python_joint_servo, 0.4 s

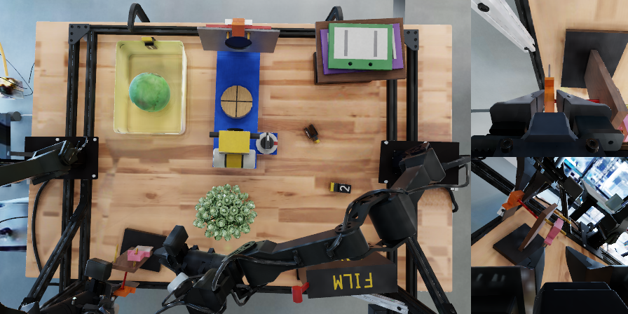R joints 26 140 112 3 24 -25, -229 175 138, 0 92 -40, 81 23 53, 24. L joints -69 101 77 -55 -13 -59, -326 294 110, -10 -26 -96, 99 -16 -6, 12. Camera -14 -5 737, 3 2 -100, 2 -100 -2
right.servo_j([0.454, 2.446, 1.957, 0.045, 0.420, -0.437])
right.gripper.move(0.024)
left.servo_j([-1.202, 1.759, 1.336, -0.952, -0.230, -1.026])
left.gripper.move(0.012)

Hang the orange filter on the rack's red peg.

left.servo_j([-1.184, 1.723, 1.288, -0.935, -0.227, -1.007])
left.gripper.move(0.000)
